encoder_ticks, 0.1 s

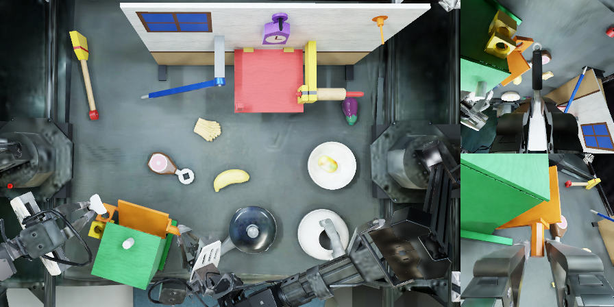R joints 32 41 -19 120 -66 -119, -162 93 103, 55 60 -58, 81 -23 54, 17. L joints -67 -29 48 44 81 -103, -96 266 196, 36 -61 -71, 89 45 7, 9. Camera 1 2 868, 2 -2 -100, 1 -100 2
2416,2510,1837,3410,1293,689,17,1291,1724,2590,2553,2975,874,9

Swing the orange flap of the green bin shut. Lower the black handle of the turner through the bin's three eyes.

2447,2575,1745,3359,1197,614,0,1166,1736,2619,2661,3038,774,0
